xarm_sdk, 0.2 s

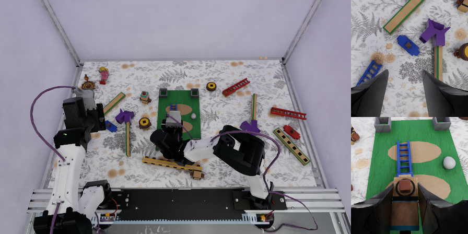R 314 33 68, 97 -4 -23, -4 -100 1, 31. L 269 337 171, 76 9 -64, 11 -99 -1, 52. Camera -169 11 944, 51 1 -86, 1 -100 -1
right.set_servo_cartesian([314.4, 33.4, 67.5, 178.7, -76.5, -1.2])
right.set_gripper_position(291)
left.set_servo_cartesian([269.4, 337.3, 170.9, -179.5, -49.9, 5.7])
left.set_gripper_position(485)

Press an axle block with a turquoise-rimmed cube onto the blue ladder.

right.set_servo_cartesian([309.5, 36.1, 71.6, 178.6, -75.8, -1.1])
right.set_gripper_position(0)
left.set_servo_cartesian([269.4, 337.3, 170.8, -179.6, -49.8, 5.7])
left.set_gripper_position(487)
